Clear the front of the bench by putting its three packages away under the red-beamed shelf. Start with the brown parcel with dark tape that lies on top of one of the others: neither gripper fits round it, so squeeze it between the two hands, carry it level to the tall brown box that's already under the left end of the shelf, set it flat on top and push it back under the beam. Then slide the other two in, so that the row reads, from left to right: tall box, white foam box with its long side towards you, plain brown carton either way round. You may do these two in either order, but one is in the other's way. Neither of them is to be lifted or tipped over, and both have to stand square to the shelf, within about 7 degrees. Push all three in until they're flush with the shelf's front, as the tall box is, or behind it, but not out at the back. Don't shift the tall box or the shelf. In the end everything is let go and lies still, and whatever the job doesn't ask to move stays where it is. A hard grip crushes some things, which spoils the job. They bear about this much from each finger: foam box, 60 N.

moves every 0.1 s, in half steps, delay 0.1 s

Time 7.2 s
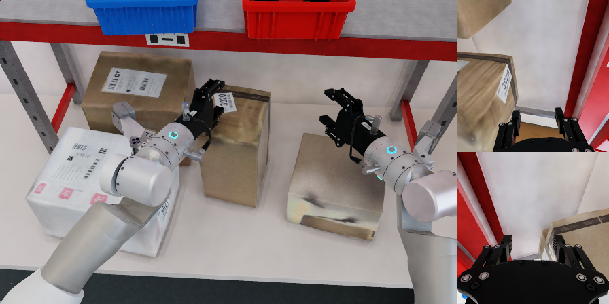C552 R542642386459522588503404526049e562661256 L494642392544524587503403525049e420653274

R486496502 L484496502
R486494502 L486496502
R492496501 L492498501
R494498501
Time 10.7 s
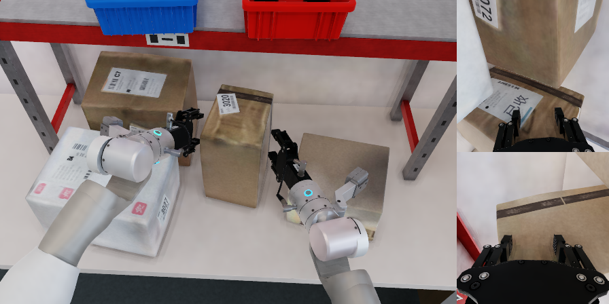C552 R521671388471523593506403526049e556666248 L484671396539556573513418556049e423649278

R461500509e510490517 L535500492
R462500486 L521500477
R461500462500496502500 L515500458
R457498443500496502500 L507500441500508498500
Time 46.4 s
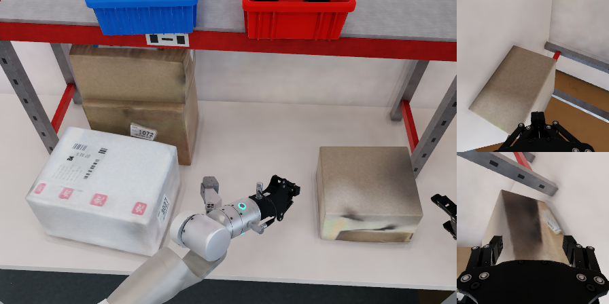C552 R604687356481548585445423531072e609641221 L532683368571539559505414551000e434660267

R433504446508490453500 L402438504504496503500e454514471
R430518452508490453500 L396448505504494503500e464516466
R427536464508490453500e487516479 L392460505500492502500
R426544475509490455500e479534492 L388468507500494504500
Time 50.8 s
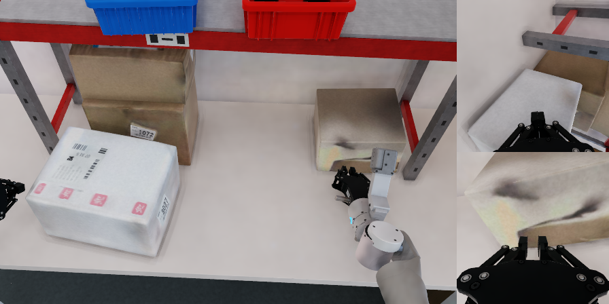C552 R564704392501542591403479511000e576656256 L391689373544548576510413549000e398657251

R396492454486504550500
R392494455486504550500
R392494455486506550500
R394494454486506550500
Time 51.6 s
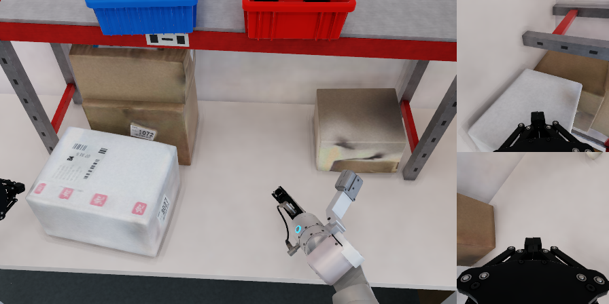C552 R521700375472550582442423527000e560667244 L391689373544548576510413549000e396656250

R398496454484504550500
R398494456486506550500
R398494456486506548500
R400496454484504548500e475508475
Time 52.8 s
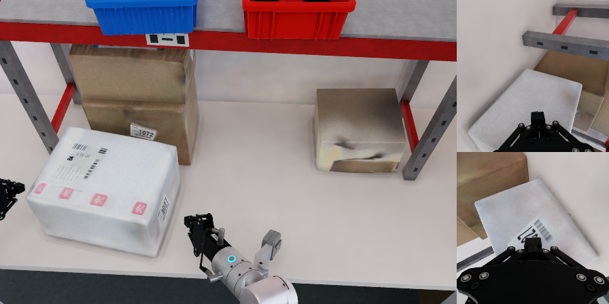C552 R477695357445535575510413548000e545672233 L391690373544548576510413549000e395656250

R495504495
R496504497
R496504497
R498502496
hold
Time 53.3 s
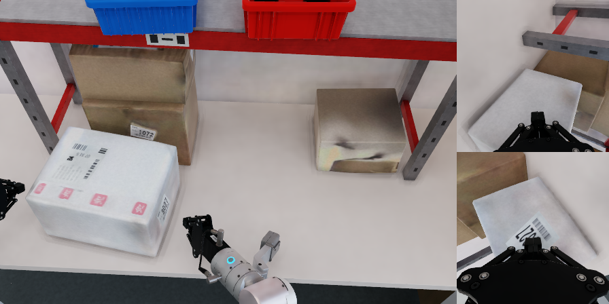C552 R477695356444535575510413548000e545672233 L391689373544548576510413549000e395656250

hold
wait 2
R480498498 L512512497
R457498497 L521524493
R447496494 L529534488
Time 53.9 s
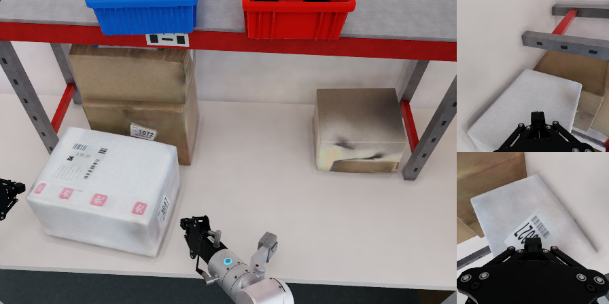C552 R472695356444535575511413549000e544671234 L393691372543548576510413549000e396657249

R449496496e505494526 L529534488
R458500501e518494532 L529520490
R468504504 L531508492
R473502507 L531502492
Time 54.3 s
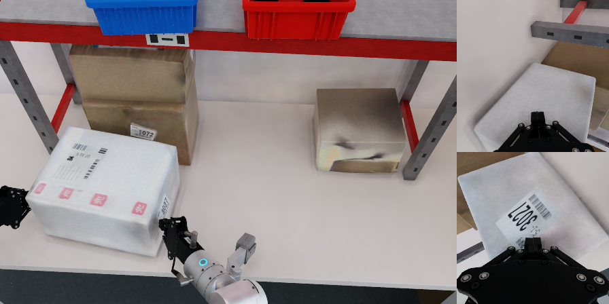C552 R464695355444535575511413549000e543671237 L397695371543548576510413549000e398659246

R471500510 L531502492
R498498498e531496520 L539504487
R520498483500500500500e556500509 L558504481
R552496478501500494500 L589504473500504498500
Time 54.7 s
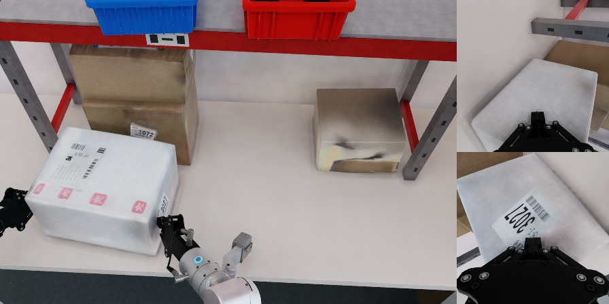C552 R465696357446536576512414549000e545670239 L401695369541549577510414549000e401661242

R569496473500500496500 L605504469
R586496476500502496500 L619504467502504496500
R590496479500502496500 L623504469502502496500
R593496483500502496500 L625504471
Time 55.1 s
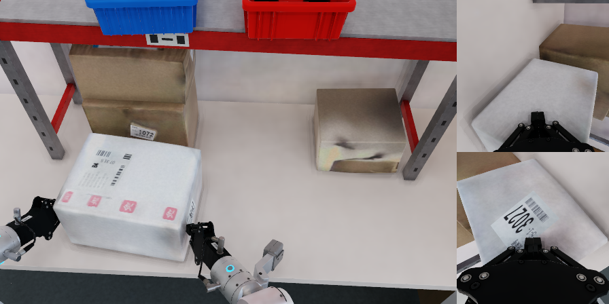C552 R481696353449539577509414549000e558671234 L416695364539549578509413549000e409666235

R595496486500504496500 L628504474500504496500e547516468
R598496490501504494500 L630502476499504494500
R596496492501504494500 L628502478500504496500
R598496494499504494500 L631500480
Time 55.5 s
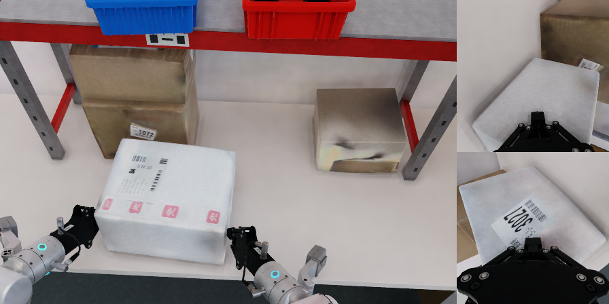C552 R502696351454541579508413549000e570669228 L437696361538548579507413550000e418670229

R598496496499504494500 L631500482499504494500
R597496502499506494500 L630498488499502494500
R596498509499506494500e524492481 L628498495e521502506
R593498523501508492500e511496495 L628496509499504494500e509500527
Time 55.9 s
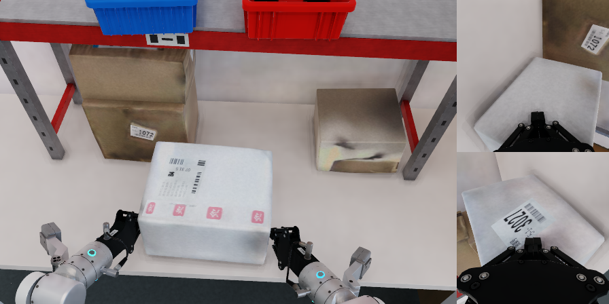C552 R523696351459544580506414550000e579666224 L457697359536549580505414550000e428671227

R591498537501510492500 L626496523502506496500
R570498562499510492500 L606496548502506496500
R552496582499510492500 L591494566499506494500
R524492596501508494500 L565492585500504496500e504482600
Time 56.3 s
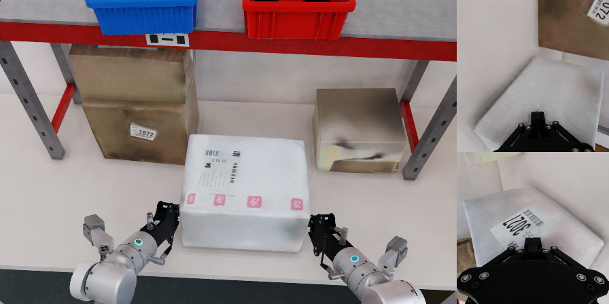C552 R541697360469547583504414550000e580665228 L475697366536548580504414551000e432671236

R506492600502508496500e456496588 L550492595502506498500e493474610
R487492596502506498500e450492587 L534492595502508500500
R481490591500506498500 L527492587502506498500
R477490577 L525490574
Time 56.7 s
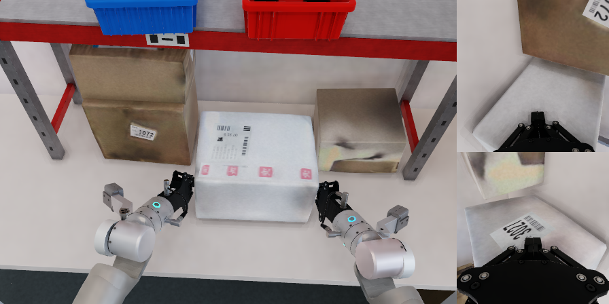C552 R546697379478549585504414551000e574664244 L480698385537548579504414551000e432666255

R476490565502500500500 L524490562e502464568
R476490551504500500500 L524488547502506496500e497466557
R473490542 L523488538502506500500
R473490523 L522490519
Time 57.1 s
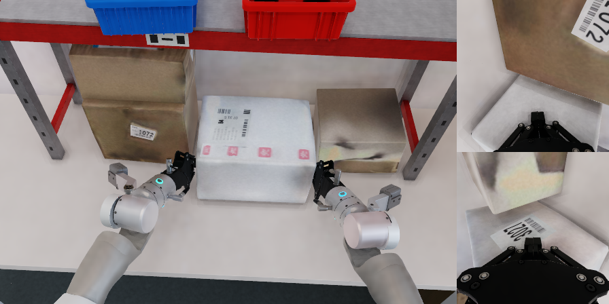C552 R546698391482549585504414550000e569660255 L480698397538548579503414551000e433660266

R475490509 L525490505
R478490503 L528490499502506496500
R478490503 L526490497
R478490503 L526490497
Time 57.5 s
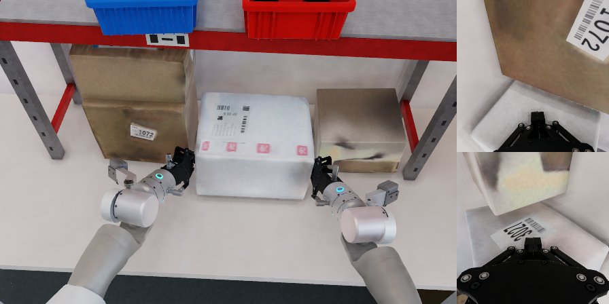C552 R546698393482549585504414550000e568659257 L480698399538548579503414550000e433659269

R478490503 L526490497
R478490503 L526490497
R478490503 L526490497
R492490503 L512490497
R508490501 L496490498
R522490499 L484490500
R534492500 L472494503
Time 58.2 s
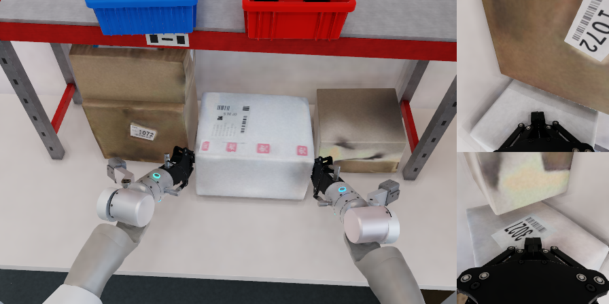C552 R546697393480548585504413550000e569659257 L479697398541547578503413550000e432659268

R534502478 L467500480
R525508457 L473502457
R510516430 L486504431498504498500e457528441
R504518417 L492504418500506496500e455530431
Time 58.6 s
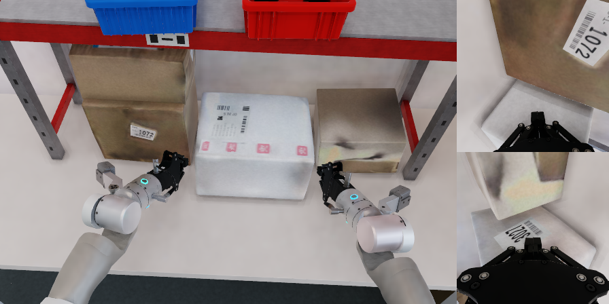C552 R551697385480547586504413549000e573661250 L474696391542547578503414550000e427662262

R479520426 L515506424
R463520440 L534508431498504498500
R439516465 L559502455500506498500
R427518481 L571502471500506498500
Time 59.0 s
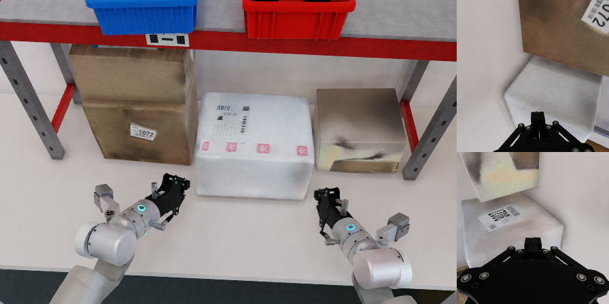C552 R546700374480548586504413549000e574665240 L478697379545546577503414550000e423666252

R429512496 L571502483
R442510501e459510507 L561500491500504498500
R471506524e467502524 L536500518
R495502545 L513498545
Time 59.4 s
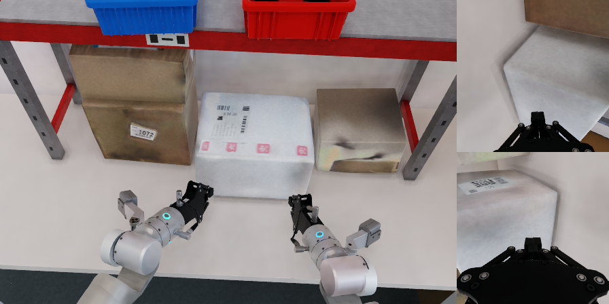C552 R533703374479548585503413549000e567667241 L490698376548546575504414550000e428667253

R510498567 L504496568e506470568
R508496580 L506496580e512460579
R508496582 L502496584
R510494581 L504494584
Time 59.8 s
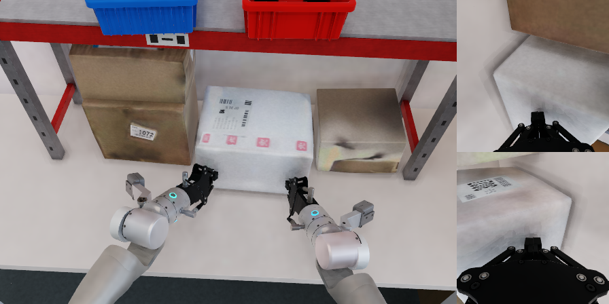C552 R533703386479548585504413550000e563663252 L492698389548546575504414550000e431661264

R510494569 L507494572
R509496559 L505494562
R506498546 L506496546
R504496534 L504494534
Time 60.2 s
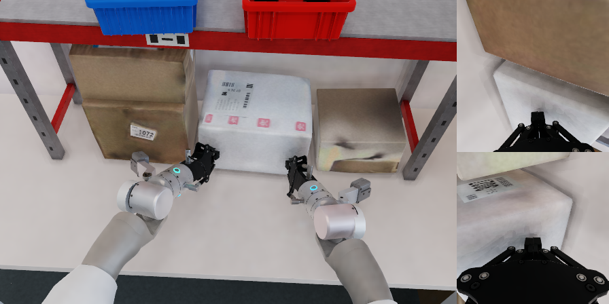C552 R534703400480548585504413550000e558655265 L492698403548546575503414550000e437652277

R504496518 L502496518
R503496508 L503496506e495488511
R502498502 L502496502
hold
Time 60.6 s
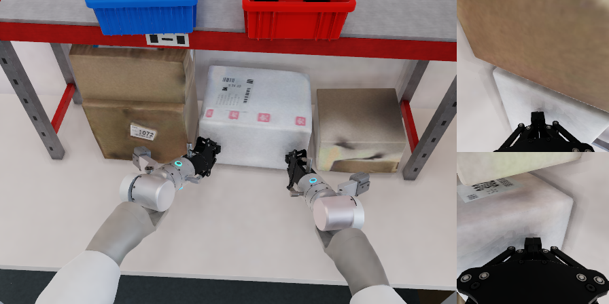C552 R534703402480548585504413550000e557653268 L493698405548546575503414551000e438648280

L500496504
hold
hold
hold
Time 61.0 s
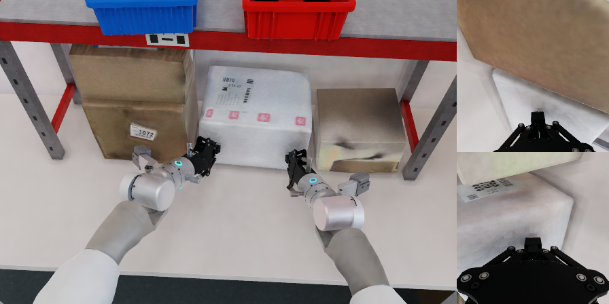C552 R534703402480548585504413550000e557653268 L493698405548546575504414550000e437648281

hold
R501498490 L499496490
R499496478 L499494478
R499498462 L497496460
R500498450 L496500448
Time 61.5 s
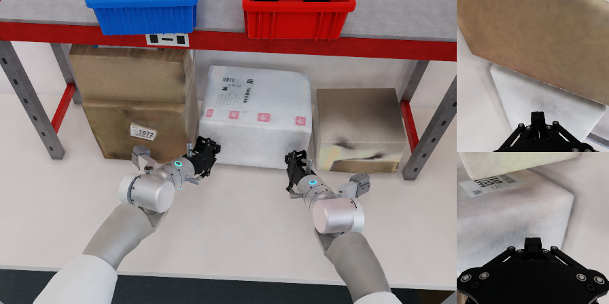C552 R534701399480547586504413549000e559656264 L493696402548545575504413550000e435651278

R500500466 L496502466
R501502488 L498504486
L498504496
R502504498 L498504496
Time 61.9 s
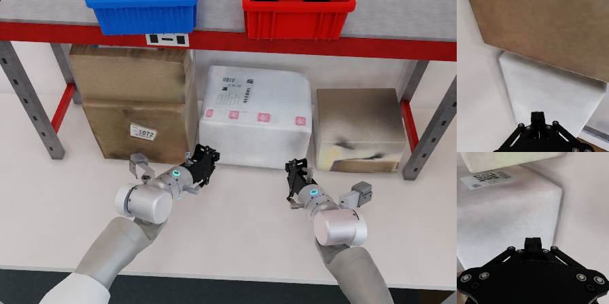C552 R533701394480547586504413549000e560659259 L493695398548545575504413550000e432655273

R502504498 L498506496
L498506496
L498504498
hold
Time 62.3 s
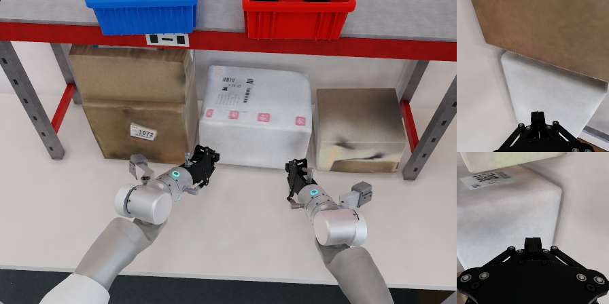C552 R533701394480548586504413549000e561659259 L492696397548545575504413550000e432656273

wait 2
R502492482498502500540 L498492482500500500540
R504484465498502500540 L494484465500500498540
R502474447502500500540 L489476445500502498540
R502470435502498500540 L486472435500502500540
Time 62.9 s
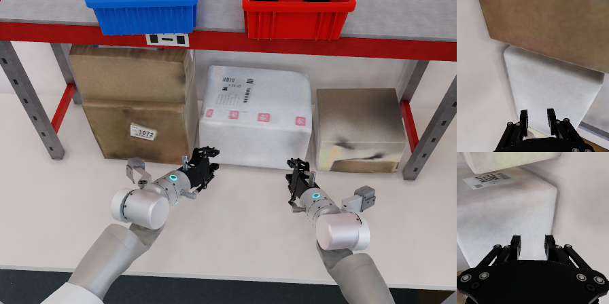C552 R534699390481549585504414550035e563662255 L491693392548546575503414551034e429658269

R500472437500498500531 L489472441502500500531
R502474447500500500517 L492476449502500500517
R499480462502500500505 L493482461500500500505
R498486470 L494486470
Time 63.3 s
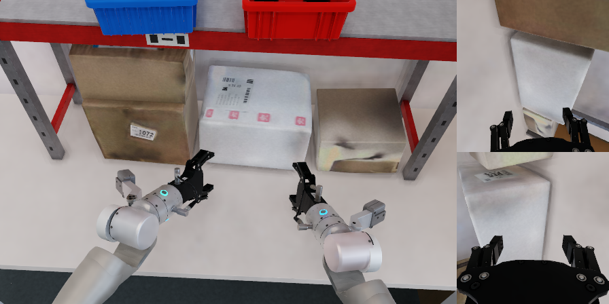C552 R535694378480548585504414550071e567666245 L489688381548546575503414550070e423663260

R500494484 L498492484
R500498496 L500498496
hold
hold
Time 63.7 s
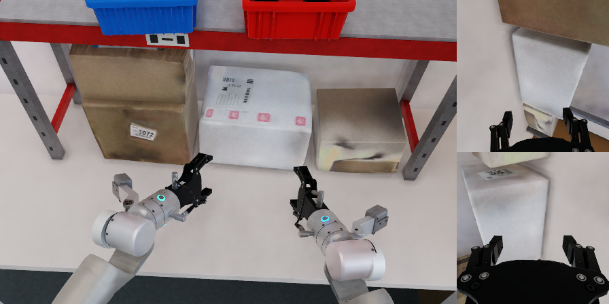C552 R535693375480548585504413550071e568666242 L488687379548546575503414550070e421664257

hold
hold
hold
hold
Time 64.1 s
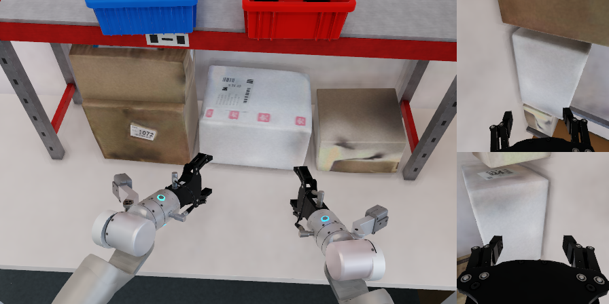C552 R535693375480548585504413550071e568666242 L488687379548546575503414550070e421664257

hold
hold
hold
hold
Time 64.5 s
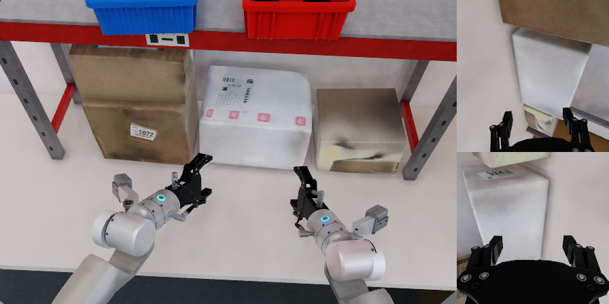C552 R535693375480548585504413550071e568666242 L488687379548546575503414550070e421664257

hold
hold
hold
hold
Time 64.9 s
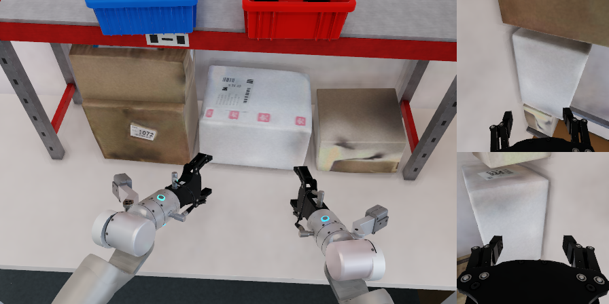C552 R535693375480548585504413550071e568666242 L488687379548546575503414550070e421664257

done
